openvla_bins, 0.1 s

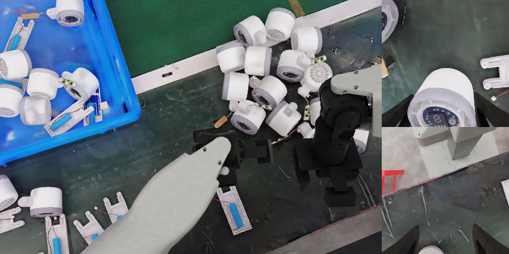R 232 103 909, 2 68 74, -100 4 -1, 57. L 45 66 994, 0 13 99, 11 98 -13, 64. Camera 1010, 0 -32 -95

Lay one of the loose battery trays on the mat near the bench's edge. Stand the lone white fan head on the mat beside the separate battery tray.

129 128 128 128 128 128 163 127 128 130 130 126 127 67
